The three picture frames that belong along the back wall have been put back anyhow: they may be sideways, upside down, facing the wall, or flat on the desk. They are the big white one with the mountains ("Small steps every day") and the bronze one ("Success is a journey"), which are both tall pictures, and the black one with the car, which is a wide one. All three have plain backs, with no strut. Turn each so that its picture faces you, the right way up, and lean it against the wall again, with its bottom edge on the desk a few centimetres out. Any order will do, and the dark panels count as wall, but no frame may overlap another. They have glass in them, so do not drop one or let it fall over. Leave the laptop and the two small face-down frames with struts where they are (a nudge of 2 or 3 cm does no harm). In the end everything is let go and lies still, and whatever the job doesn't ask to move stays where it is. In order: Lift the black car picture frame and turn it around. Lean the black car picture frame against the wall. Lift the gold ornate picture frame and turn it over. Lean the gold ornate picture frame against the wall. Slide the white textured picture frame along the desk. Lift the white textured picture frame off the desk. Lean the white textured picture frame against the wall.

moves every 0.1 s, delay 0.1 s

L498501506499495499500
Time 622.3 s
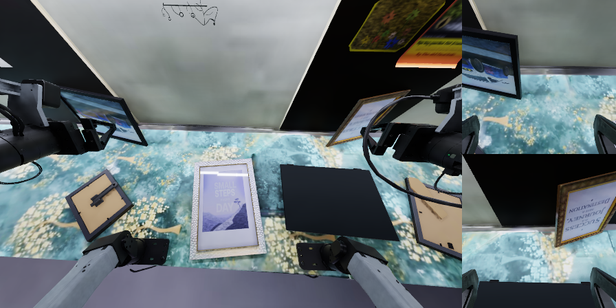C561 R588566302502559581600501497098 L411566304504558581600498496098

L496501512497491497500
L491501521495484495492
L488496528496479494492
L485494531496474494491
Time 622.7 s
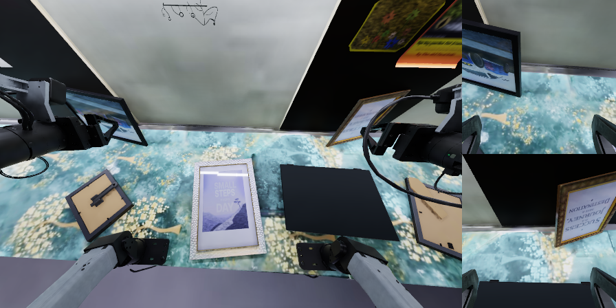C561 R588566302502559581600501497098 L411568308500562578600495504093

L483494531495472494495
L482490530496470495493
L482491529496469495495
L483497526495469495493
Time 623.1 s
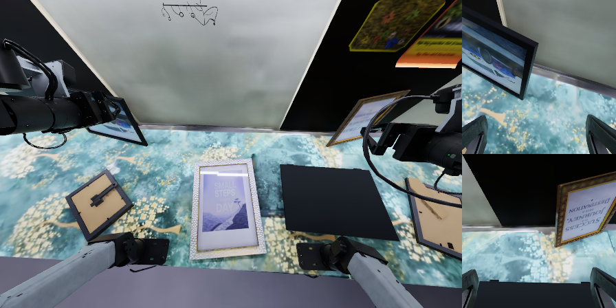C561 R588566302502559581600501497098 L407568321485569571595490530082

L484500523494469494495
L484502521494469494500
L486503520494470494500
L488506518493470495500
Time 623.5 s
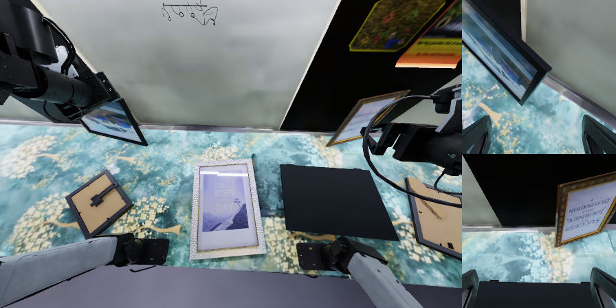C561 R588566302502559581600501497098 L405568330473574561584487552078

L489508515493471495500
L491508507495477497500
L491509501495480498500
L492508499496482498500
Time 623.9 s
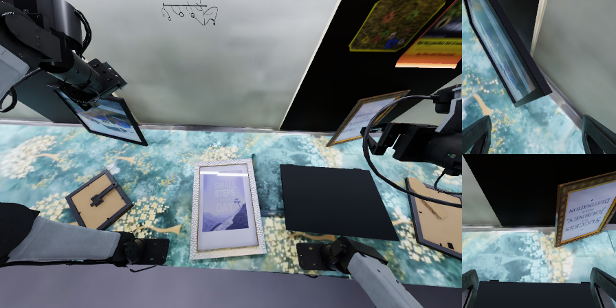C561 R588566302502559581600501497098 L403571337465579550568485571078

L494505503497484499500
L495507503496485499500
L496507500496489500500
L496506499496490501500
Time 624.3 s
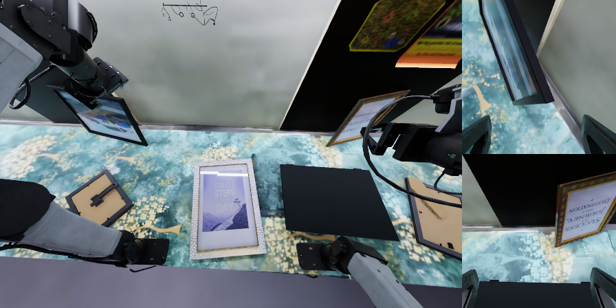C561 R588566302502559581600501497098 L402572340461581543556484581078

L496507499496490501500
L496506501497489501500
L496507501496490501500
L496506498496493501500
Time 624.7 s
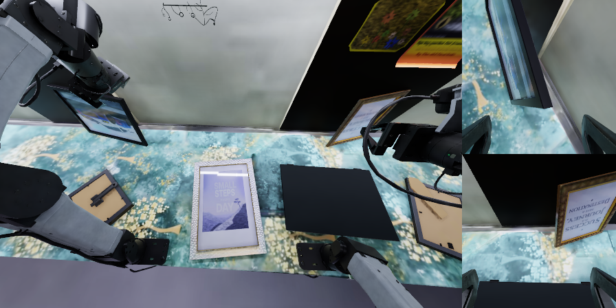C561 R588566302502559581600501497098 L401573341459582540550484585078

L496504496497495502500
L496502494497497502500
L497502495497498503500
L497502495497498503500
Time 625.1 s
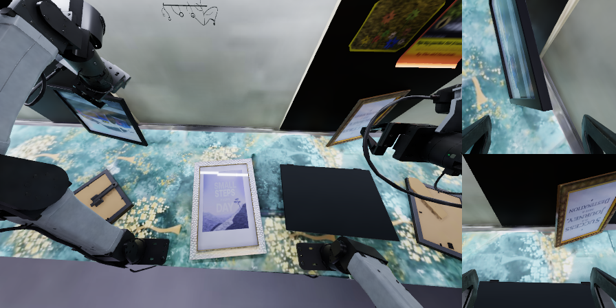C561 R588566302502559581600501497098 L401574341459583537547484587078

L497502496497498503500
L497502496497498503500
L497502496497499503500
L497501496497499503500
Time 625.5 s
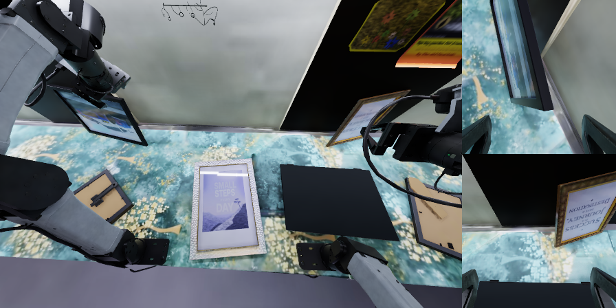C561 R588566302502559581600501497098 L401574341459583537546484587078

L497501497497499503500
L497501497497499503500
L497501497497499503500
L497502497497499503500
L497502497497499503500
L497502498498499503500
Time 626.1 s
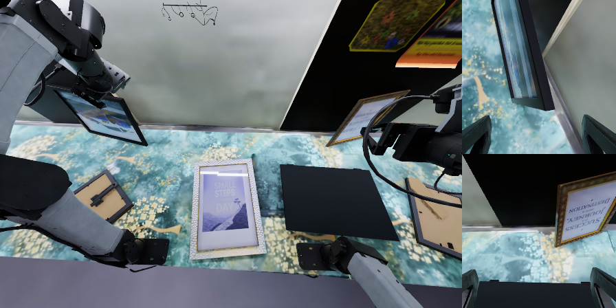C561 R588566302502559581600501497098 L401574341458583536546485587078

L498502498498499502500
L498502498
L498502498
L498502498
L499502498
L499502498
L498502498
L498502498
L498502498
L498502498
L497506501498501502495
L495510503497502502495
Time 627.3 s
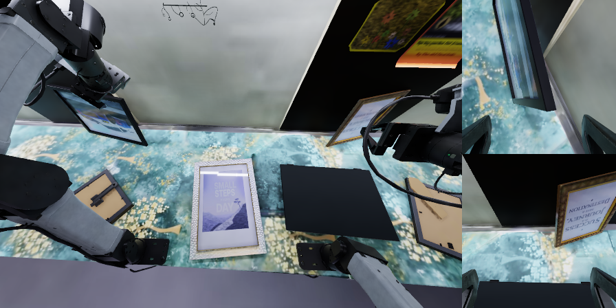C561 R588566302502559581600501497098 L401574341458583536546485588077

L490518507497502502500
L487526510497501502500
L484531514
L482532516
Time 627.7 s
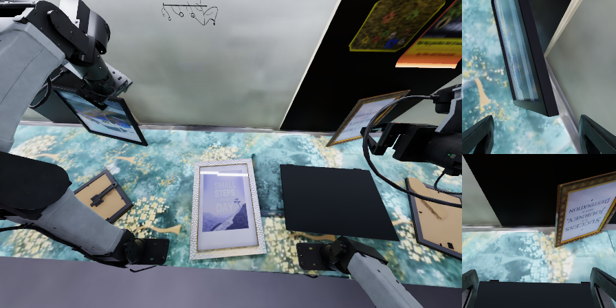C561 R588566302502559581600501497098 L400579342457584535547488587073

L481531517
L483529517
L486526517
L488523516
